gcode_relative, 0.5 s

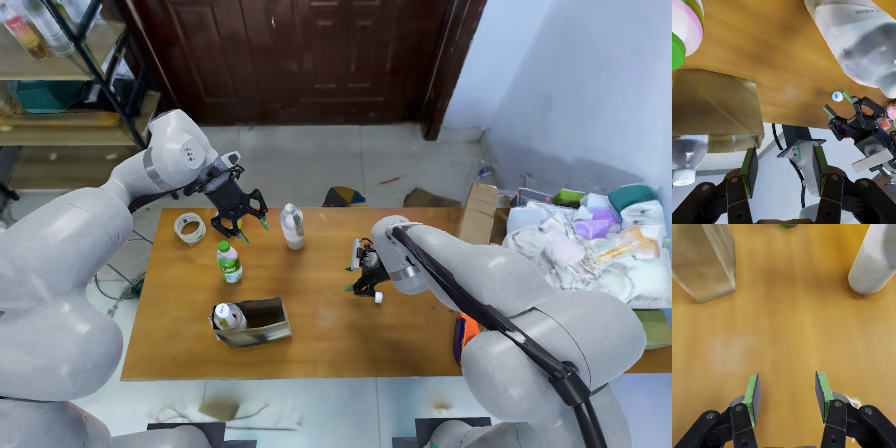R 440 -83 87, 5 66 -75, 100 -9 -1, 57. L 501 161 261, -38 -45 -81, 53 -82 20, 57. Camera 64 -24 1108, 48 -2 -88, -2 -100 2

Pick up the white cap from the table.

T1 G91 G1 X-14.1 Y-60.0 Z-9.5 A0.0 B0.0 C-0.1 S56.2
T2 G91 G1 X-3.5 Y-17.6 Z4.6 A-0.7 B3.8 C9.8 S56.0
